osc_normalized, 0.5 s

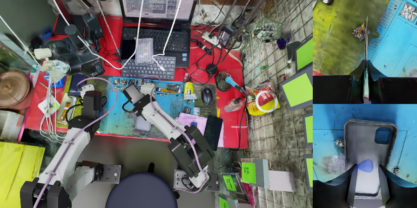R 297 31 20, 34 -1 -94, 0 -100 1, 38. L 284 244 62, 57 25 -78, 44 -90 3, 4. Camera 79 -26 885, 29 1 -96, 7 -100 1

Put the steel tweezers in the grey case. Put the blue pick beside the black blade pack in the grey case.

[0.013, -0.075, 0.190, 0.009, -0.004, -0.027, 0.14, 0.029, -0.375, -0.001, -0.001, -0.005, -0.275, 1.00]
